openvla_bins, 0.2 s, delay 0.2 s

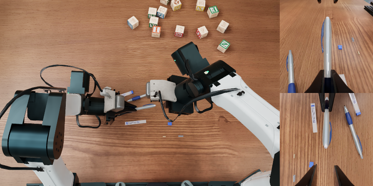R 76 29 807, -43 30 85, -1 -94 33, 21. L -23 50 865, 97 8 25, 1 94 -34, 10. Camera 898, 0 -32 -95

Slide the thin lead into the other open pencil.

129 129 128 128 128 128 60 128 128 128 128 128 128 19
